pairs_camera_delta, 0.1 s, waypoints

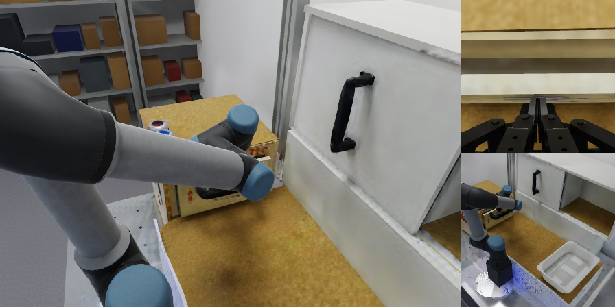R -15 67 958, -16 52 84, 93 -20 30, 1. Camera 768, 0 -82 -57

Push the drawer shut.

position x=-8 y=-16 z=+19 rotation rx=+0.1 ry=+0.1 rz=-0.1 grip=-1
